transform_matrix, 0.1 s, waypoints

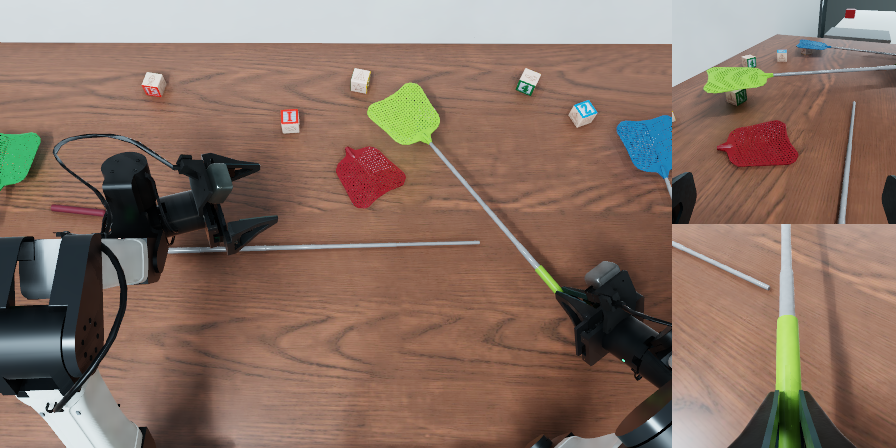R 254 -333 68, 71 50 -50, 58 -82 0, 11. L 386 110 135, 34 -93 -15, -94 -34 -1, 90. Camera 3 -16 893, 41 2 -91, 1 -100 -2
right matrix: 0.405 0.577 0.709 0.254 0.288 -0.816 0.501 -0.333 0.868 0.001 -0.497 0.068; gripper: 0.011
left matrix: 0.048 -0.940 0.339 0.386 -0.147 -0.342 -0.928 0.110 0.988 -0.006 -0.154 0.135; gripper: 0.090

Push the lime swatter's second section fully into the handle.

right matrix: 0.399 0.481 0.780 0.248 0.230 -0.877 0.423 -0.375 0.887 0.011 -0.461 0.071; gripper: 0.000
left matrix: 0.052 -0.927 0.372 0.392 -0.159 -0.375 -0.913 0.113 0.986 -0.012 -0.167 0.131; gripper: 0.091
